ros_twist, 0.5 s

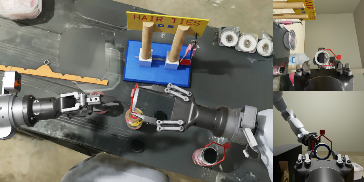R 301 9 419, -1 100 0, 100 1 0, 59. L 285 61 417, 35 -94 0, 1 0 100, 68. Camera 165 -23 1134, 21 6 -98, 26 -97 0

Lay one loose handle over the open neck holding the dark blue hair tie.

right_twist: {linear: {x: 0.002, y: -0.001, z: 0.001}, angular: {x: 0.00, y: 0.00, z: 0.00}}
right_gripper: {position: 0.018}
left_twist: {linear: {x: 0.015, y: -0.044, z: 0.002}, angular: {x: 0.04, y: 0.00, z: 0.03}}
left_gripper: {position: 0.069}
